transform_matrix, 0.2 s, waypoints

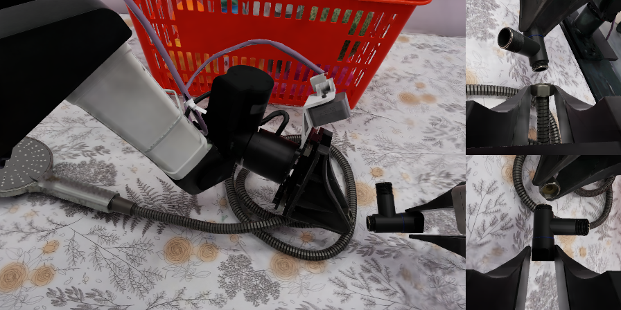R 206 -198 81, 19 79 -58, 89 11 44, 26. L 217 -113 62, -34 -93 -11, -85 26 46, 27. Camera -7 18 455, 62 4 -78, 9 -100 2
right matrix: -0.416 0.889 0.191 0.206 0.601 0.111 0.792 -0.198 0.683 0.444 -0.580 0.081; gripper: 0.026
left matrix: 0.402 -0.850 -0.341 0.217 -0.252 0.255 -0.933 -0.113 0.880 0.461 -0.112 0.062; gripper: 0.027

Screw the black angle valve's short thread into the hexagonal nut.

right matrix: -0.542 0.778 0.317 0.209 0.664 0.165 0.729 -0.199 0.515 0.606 -0.607 0.094; gripper: 0.000
left matrix: 0.470 -0.784 -0.407 0.206 -0.285 0.302 -0.910 -0.110 0.836 0.543 -0.081 0.068; gripper: 0.000
